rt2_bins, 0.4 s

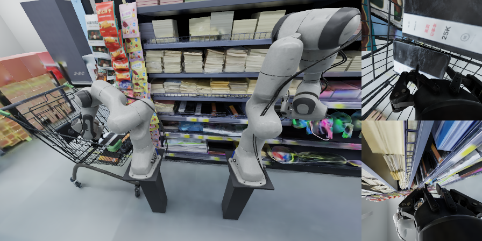R 322 -434 165, 62 70 -35, -23 -26 -94, 35. L 297 895 -193, 29 -8 -95, -96 -9 -28, 88. Camera -526 -7 689, 80 11 -58, 10 -99 -6

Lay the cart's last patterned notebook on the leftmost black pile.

0 128 128 128 128 128 128 153 131 127 141 127 128 128 0
